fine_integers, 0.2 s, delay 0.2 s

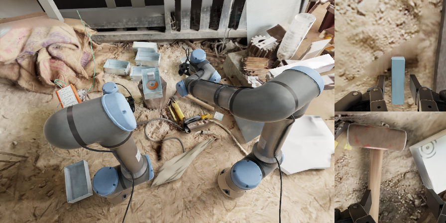R 585 -153 109, 18 -3 -98, 86 -49 17, 76. L 421 309 17, 0 0 -100, -97 -23 0, 36. Camera -146 21 1004, 52 0 -85, -4 -100 -3
58478,-15292,10895,26029,15235,2108,7605,42056,30926,1655,24604,-19489,-47,3624

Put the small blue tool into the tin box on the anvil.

58467,-15296,10900,26032,15228,2092,7574,41978,30921,1428,24603,-19489,-54,0
